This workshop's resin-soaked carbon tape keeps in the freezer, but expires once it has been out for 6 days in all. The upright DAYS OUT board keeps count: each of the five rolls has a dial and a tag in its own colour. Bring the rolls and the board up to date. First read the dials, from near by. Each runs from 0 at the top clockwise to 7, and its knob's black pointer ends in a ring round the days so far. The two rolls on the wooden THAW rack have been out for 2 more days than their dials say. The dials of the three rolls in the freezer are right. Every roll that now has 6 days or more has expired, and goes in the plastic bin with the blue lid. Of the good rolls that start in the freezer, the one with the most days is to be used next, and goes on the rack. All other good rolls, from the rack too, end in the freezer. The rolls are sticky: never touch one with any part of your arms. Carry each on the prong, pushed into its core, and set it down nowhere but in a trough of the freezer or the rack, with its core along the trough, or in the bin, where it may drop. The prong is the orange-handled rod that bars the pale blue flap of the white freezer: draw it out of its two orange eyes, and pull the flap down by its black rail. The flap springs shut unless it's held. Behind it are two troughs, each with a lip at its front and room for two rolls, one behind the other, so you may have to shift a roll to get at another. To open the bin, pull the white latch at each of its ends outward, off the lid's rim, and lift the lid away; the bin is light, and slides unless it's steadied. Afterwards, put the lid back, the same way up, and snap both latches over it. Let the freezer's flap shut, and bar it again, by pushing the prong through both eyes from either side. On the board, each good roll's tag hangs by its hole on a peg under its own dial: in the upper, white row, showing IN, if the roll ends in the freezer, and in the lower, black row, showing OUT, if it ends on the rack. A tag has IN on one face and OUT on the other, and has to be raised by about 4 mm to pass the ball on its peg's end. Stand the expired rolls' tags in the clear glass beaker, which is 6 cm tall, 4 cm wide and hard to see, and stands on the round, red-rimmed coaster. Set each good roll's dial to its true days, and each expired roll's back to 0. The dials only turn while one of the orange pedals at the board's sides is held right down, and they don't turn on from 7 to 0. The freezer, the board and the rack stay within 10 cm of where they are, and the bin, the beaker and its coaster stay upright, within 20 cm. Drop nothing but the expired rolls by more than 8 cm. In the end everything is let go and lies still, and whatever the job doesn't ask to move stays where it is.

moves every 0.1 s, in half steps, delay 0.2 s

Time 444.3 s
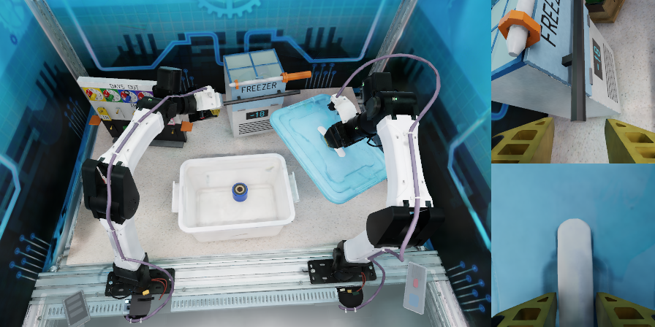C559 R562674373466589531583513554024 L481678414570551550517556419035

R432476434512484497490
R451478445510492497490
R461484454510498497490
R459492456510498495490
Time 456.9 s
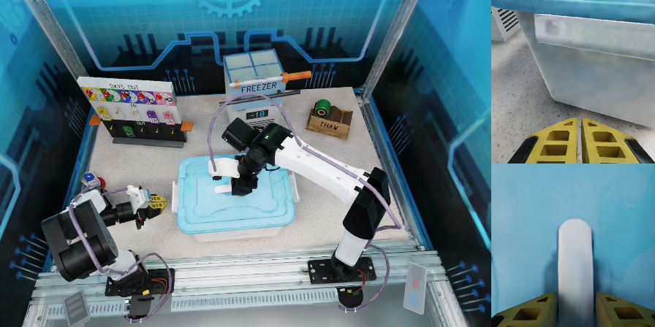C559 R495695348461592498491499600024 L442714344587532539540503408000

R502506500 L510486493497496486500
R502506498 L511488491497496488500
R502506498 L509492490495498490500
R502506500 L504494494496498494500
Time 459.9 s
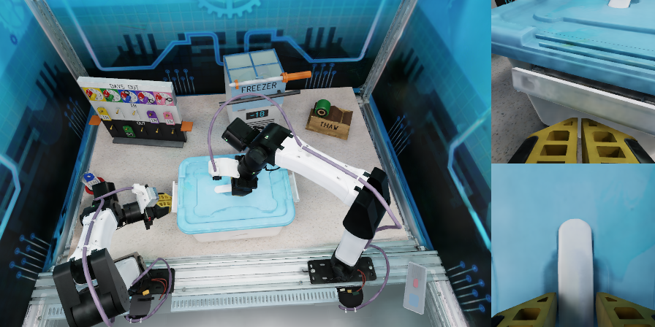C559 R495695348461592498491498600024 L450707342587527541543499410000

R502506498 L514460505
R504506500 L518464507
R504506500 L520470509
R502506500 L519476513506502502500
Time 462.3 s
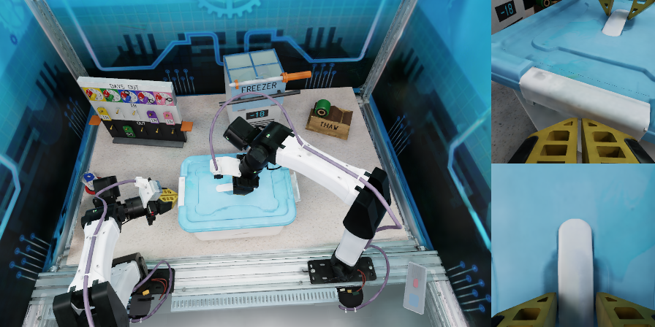C559 R496695348462592498492499600024 L454701343586528541544495410000

R494506494 L504490502508504500500
R494506494 L504490502508504500500
R494506494 L504490502508504500500
R494506494 L504490502508504500500
R498502498496500498514 L482484503508504500500
R500500500496500498507 L460478506508504500500
L446462505508504498500
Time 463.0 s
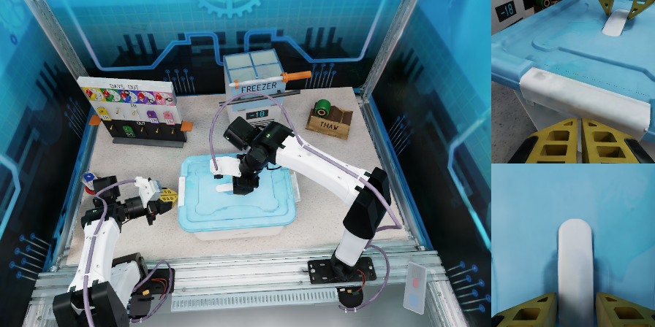C559 R496695348462592498492499600026 L454701343587528541543498410000

R500498496 L442456499
R500488498 L475436483504506502537
R500480498 L504414474502508506537
R500474498 L515412475498506506524
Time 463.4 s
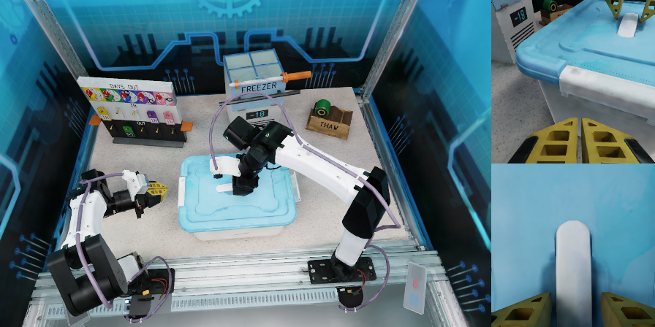C559 R496695349462592498492499600031 L445696347587527541543500410012

R504452498502500502500 L543440480489508517500
R510432499 L565472486478510529500
R510432499504500506500 L548494495478504529500
R534426500509502517500 L527504520482492533500
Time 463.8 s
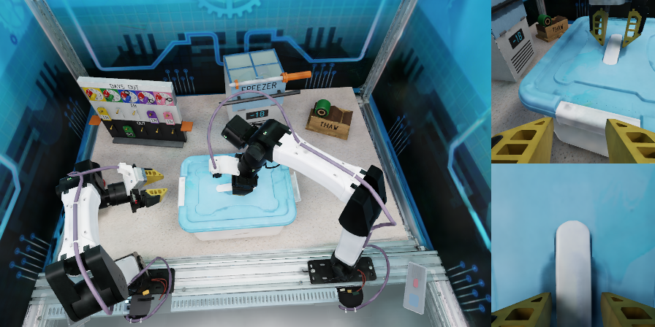C559 R496694349464593496492502600031 L453684342590531532532505406036

R560430498513504525500 L518510535484486537500
R580422497514508533500 L530506534490492541500
R582402497520508543500 L532500534494492542500
R570396502525506550500 L526500540498488542500
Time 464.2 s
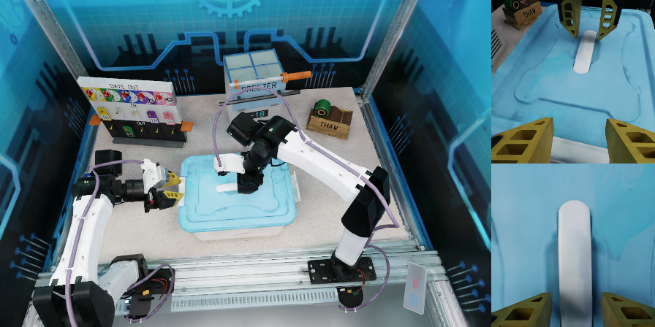C559 R505693348464593496495503600031 L463684340587545521524499403036

R564404504525504550500 L528504542497488544500
R540422502522500539500 L512506543500484536500
R538422500524500539500 L511504545502486536500
R546422501526500542500 L516502543502486536500
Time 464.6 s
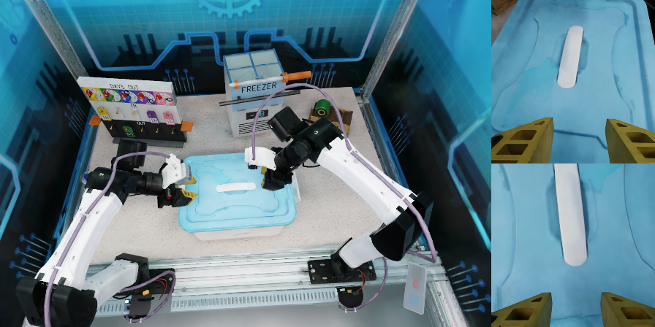C559 R518685349450587505503497600031 L472684340580558514518498402036

R564416500527502546500 L528500542502492540500
R546418499528500540500 L516502535502490534500
R541418492528496540500 L512506535502488536500
R547424489526496540500 L514508531500490540500
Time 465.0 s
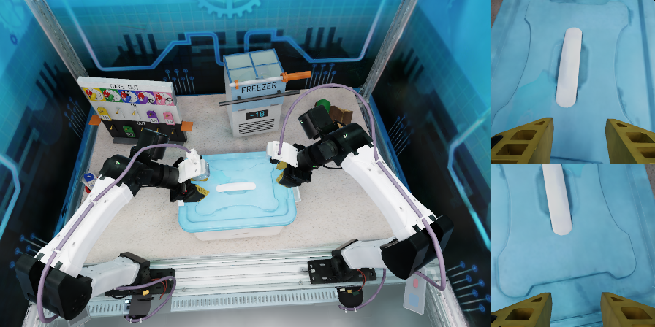C559 R529680352440579513511492599031 L479683342573568511515500401036

R567424490528500544500 L526506530498494542500
R545432479524496533500 L510506527500492534500
R540448468524492537469 L512510527500492540500
R542464466522492543469 L522508527497494546500
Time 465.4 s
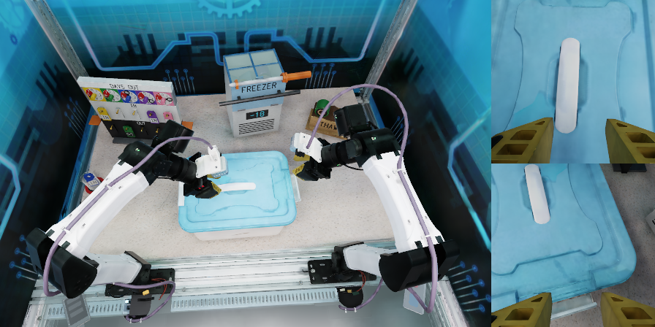C559 R540675355431568523520487597031 L487683344564577506511499401036

R542470472520496541489 L524506527500496542500
R522488471520492541500 L513514525500494540500
R500508468520488541500 L497516522500492540500
R500524472516492541500 L499512524502494538500
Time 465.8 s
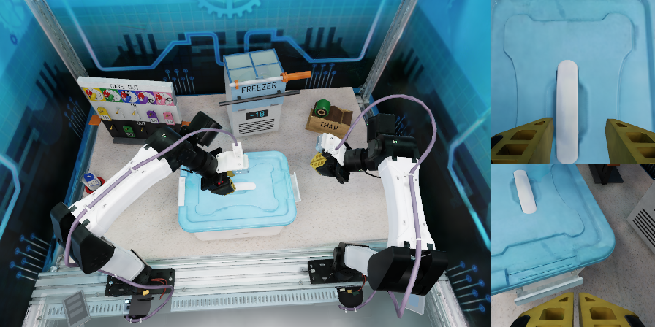C559 R549677355421555527523486596000 L496683344553585501506497400036

R497528482516496539500 L497524524502494532500
R489528489518496535500 L485538521502492526500
R488534499518498533500 L477544523505490524500
R492538508518500531500 L477534523505492520500
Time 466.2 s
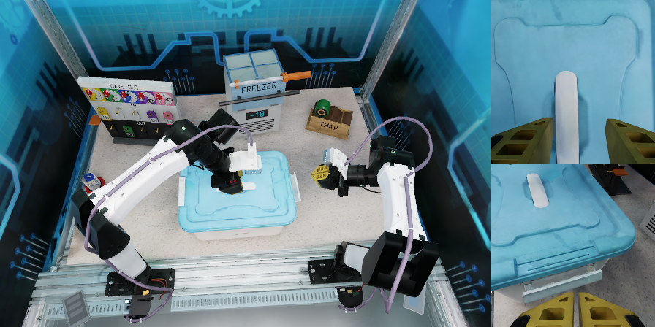C559 R549690351413542524524495597000 L500685345545589499505496400036

R495540516520502531500 L479530523505492518500
R497516516521502523500 L479524525507492516500
R499512518523502521500 L479522525507492516500
R501506520525504519500 L479522525507492516500
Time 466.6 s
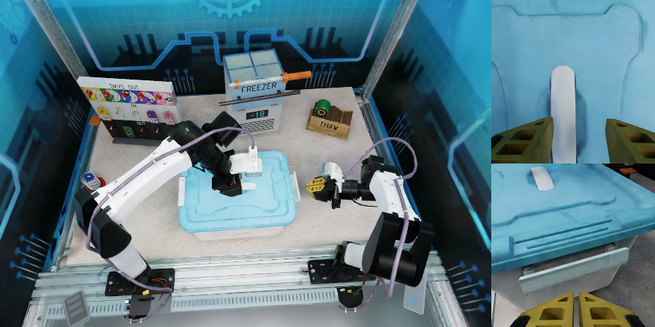C559 R548703349408531522524503597000 L499686345543590498506496400036

R499514516519504521500 L481522525507492514500
R501508516519504517500 L483520521505494512500
R503498520519504515500 L485514517503494510500
R503494518519504513500 L489508511504496506500
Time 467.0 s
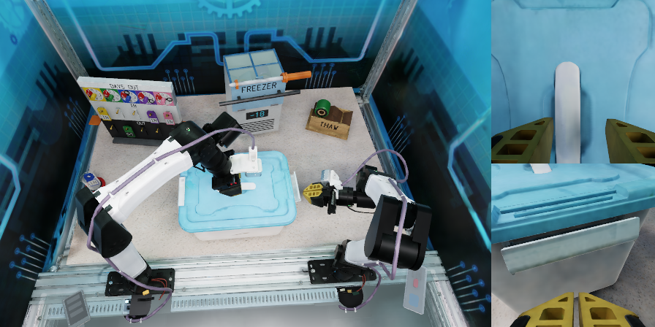C559 R547710350406525523524504597000 L498688346540592500507497400036

R503490516517504513500 L494502506
R503488514515504513500 L496498502
R503486516515504513500
R503486514515506511500
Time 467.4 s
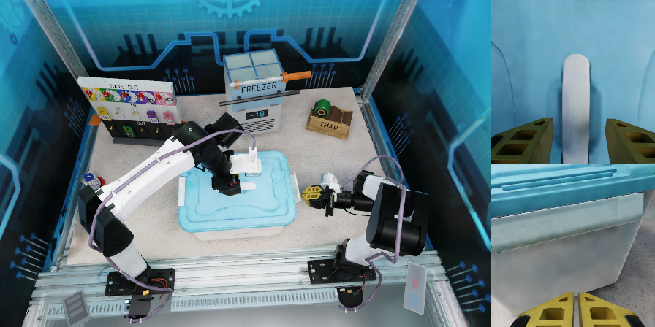C559 R547714350405521523524503597000 L497689347537593503509499400036

R503488514513506511500
R503484514514506509500
R505478516512504509500
R505472516512504509500
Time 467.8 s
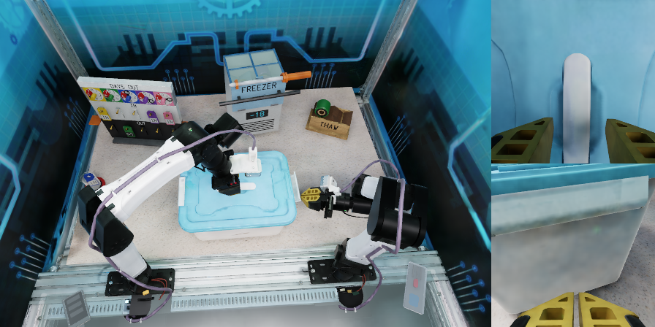C559 R547716350405518523524503597000 L497689347537593503509499400036

R505472516512504509500
R505466516510506507500
R505466516510506507500
R505468514508504506500
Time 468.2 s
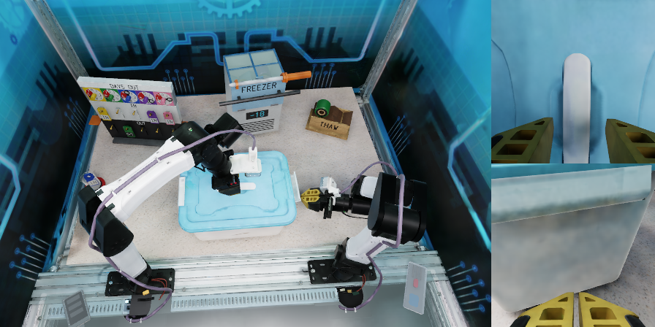C559 R547717350404517524524501597000 L497689347537593503509499400036

R503476512506504504500
R502484506
R500492500
hold
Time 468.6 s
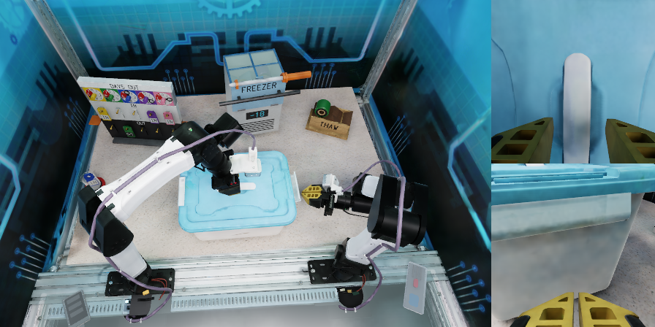C559 R547713352405513526526498596000 L497689347537593503509499400036

hold
hold
hold
hold
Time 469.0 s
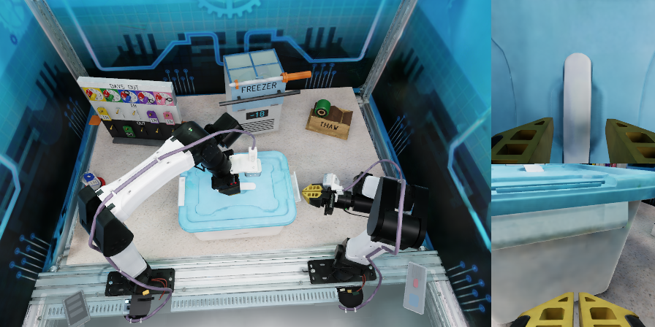C559 R547713352405513527527498596000 L497689347537593503509499400036

hold
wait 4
R490504497 L500506500
R480504497 L500516500
R472504496 L500524500
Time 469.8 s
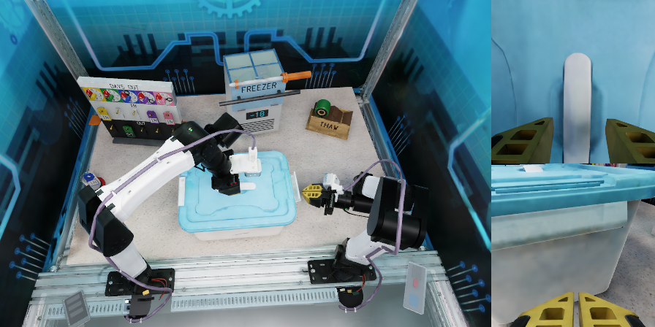C559 R548713352405513527527500596000 L497690347536593503509499400036

R470500504 L504522504
R471500514 L509518511504502494500
R471498518 L513516513506502492500
R483496521506500498500 L513514511504502494500
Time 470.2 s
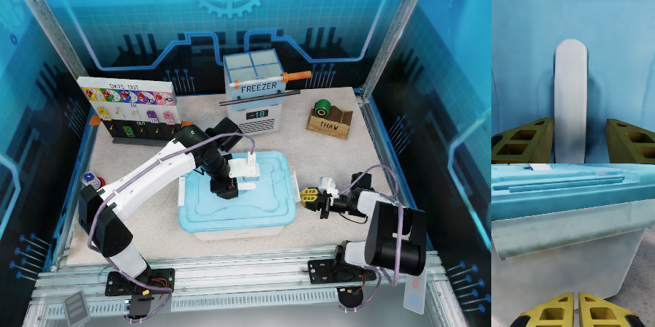C559 R543714349404513526527502596000 L495694346534594500509497400036

R492492526508502496500 L513514511504502496500
R501492524510504495500 L513514511
R499498516508502494500 L511514511
R497500512508502494500 L511514511
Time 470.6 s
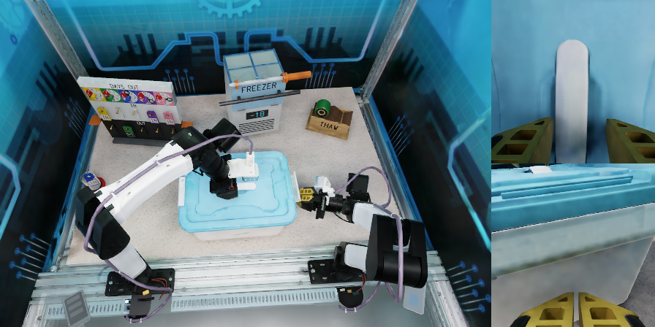C559 R541713350404512526526504596000 L495694346536593501509498400036

R497502510510500495500 L513514511
R498502508508500494500 L512512509502502498474
R500504504506500496500 L510506509502502498474
R500504502 L506506504500502500485
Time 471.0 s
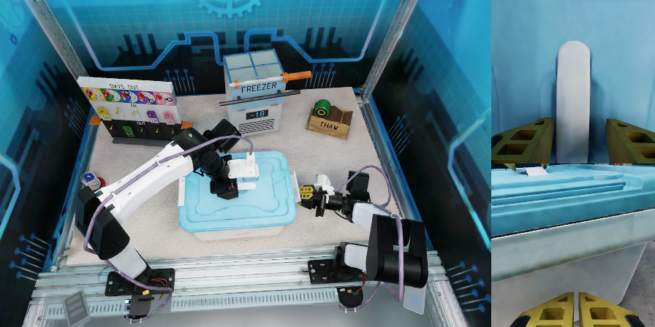C559 R541713351404513527527501596000 L496695347537593503509499400025

L504506502500502500487
L504506502500502500487
L504506502500502500487
R500488498 L504506502
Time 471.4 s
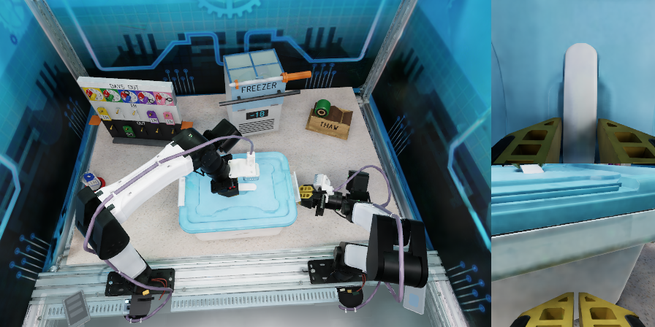C559 R541713352405513527527500596000 L496695347537593503509499400024

R500474498 L504506502
R500460498 L502506502
R500448500 L502506502
R500448502 L502506502
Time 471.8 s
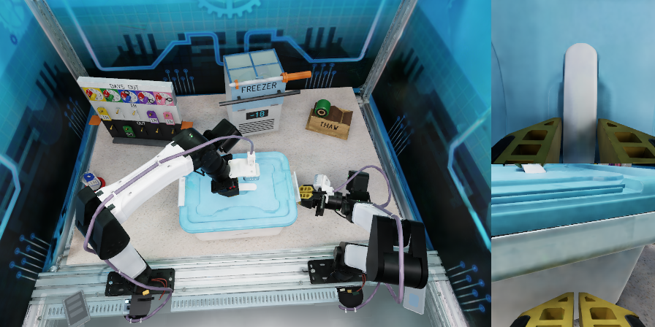C559 R541712351405513527527498596000 L496695347538593503509499400024

R498452500 L502506502
R496458498492500502500 L500506500
R494460496492500502500 L500506500
R494466498492500502500 L500506500
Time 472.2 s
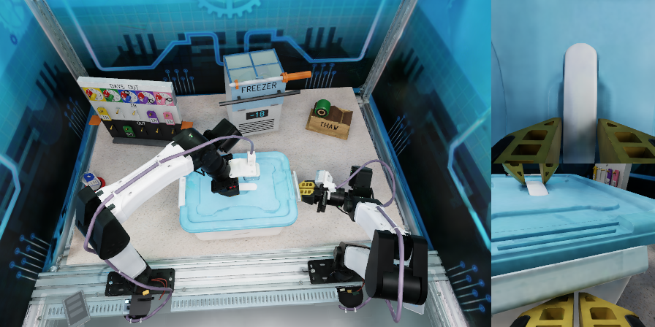C559 R541706352405513527527495596000 L497695347538593503509499400024

R490468497492500504500 L500506500
R486466497494498506500 L500506500
R484462497496498506500 L500506500
R480462495502494506500 L500506500
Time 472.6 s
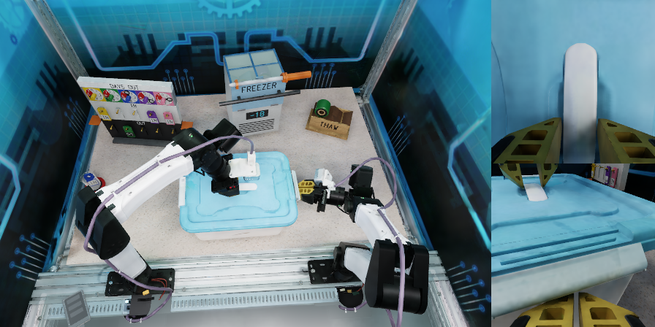C559 R540705352406517529530499596000 L497695347538592503509499400024

R477464491506492508500 L500506498
R477468489506490508500 L500506498
R483476487502492508500 L502506498
R485476485502490508500 L502506496
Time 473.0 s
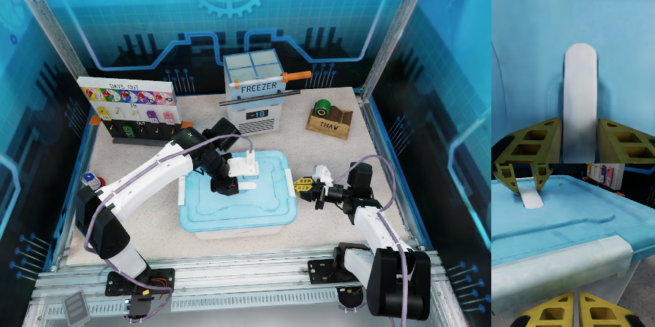C559 R539703353407517531532499595000 L496695348538592503510499400024

R485478483504488508500 L504506496
R485478481504488506500 L504506496
R485478481506488506500 L504506496
R485478481504488506500 L504506496
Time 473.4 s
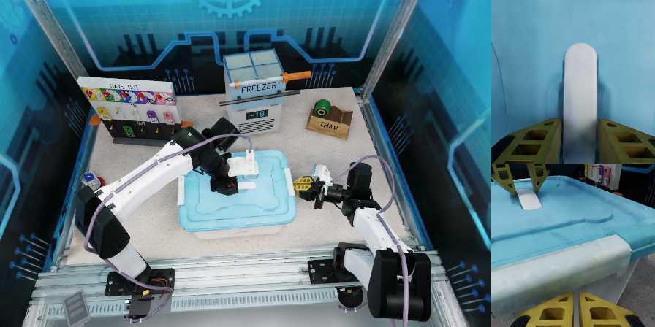C559 R539703354407517532532500595000 L496695348538592503510499400024

R485478481504488506500 L504506496
R485478481504488506500 L504506496
R485478481504488506500 L504506496
R485478481504488508500 L504506496
R485478481504488508500 L504506496
R485478481504488508500 L504506496
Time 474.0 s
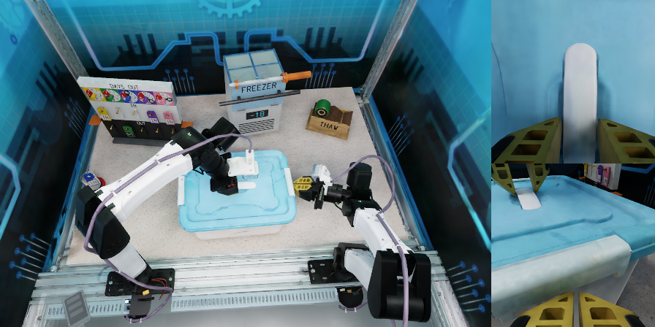C559 R539703354407517532533500594000 L496695348538592503510499400024

R485478481504486506500 L504506494
R485478481506486506500 L504506496
R485478481506486506500 L504506496
R503486488504486506500 L502502498500500502514
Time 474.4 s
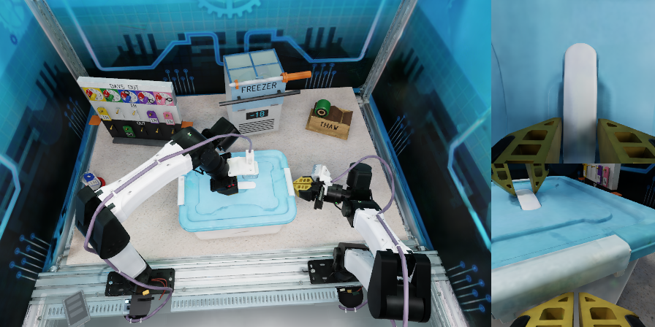C559 R539703354407517533533500594000 L496695348538592503510499400024

R518494495504486506500 L500500500500500502507
R534484496502486508500
R544474495502490508500 L494500494
R539454490502492508540 L492488496498500506500
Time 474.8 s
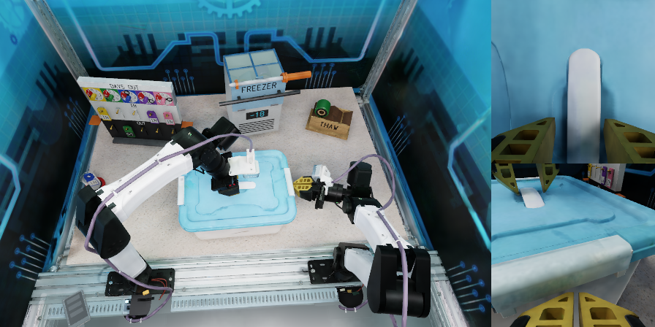C559 R541704355406517529529500596000 L497695349539592503509500400031

R529440484501492510540 L492476496498500506500
R512424503497494512540 L488452493498500506529
R500410528495496512521 L481428489500498506529
R495424522495498512513 L467416484500498504516
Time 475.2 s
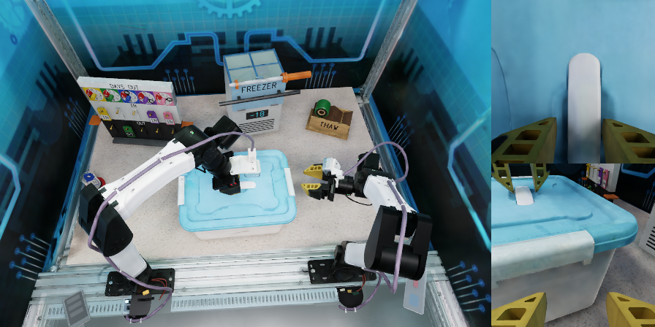C559 R547699359405518527527495596047 L498694350538592502508499400044

R495446512491500514500 L455420477
R496468500491500514500 L445436473496498506500
R498472496493500512500 L445446473496498508500
R496472496495500512500 L451448473496498506500
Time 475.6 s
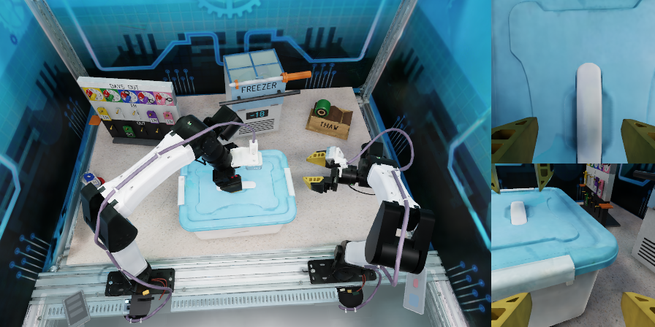C559 R547693362405517527527496596059 L497686351539592504508501400059

R496472496497500510500 L460450472
R498474498498500508500 L461452474
R498480498 L463454474
R500486500 L463454474
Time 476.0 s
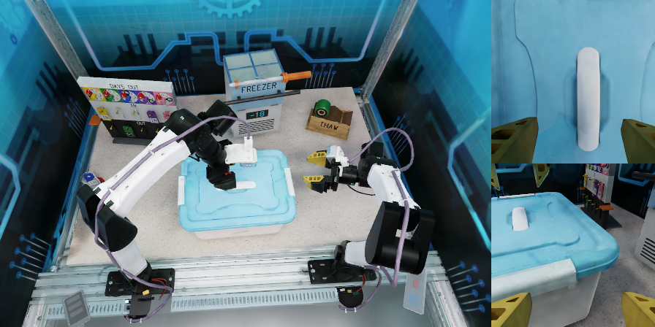C559 R547691362405515527527499596059 L494683351538593503508500400059

R500492498 L465456474
R500496498 L469460474
L473462474
R500502496 L475466475
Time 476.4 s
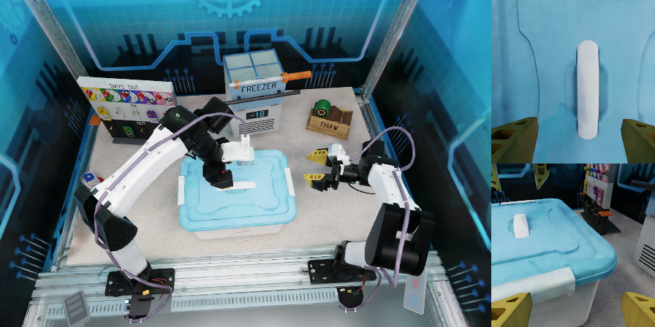C559 R547689362405513527527498596059 L492680351537593503508500400059

L475468477
L477468477
L477468477
L481472479
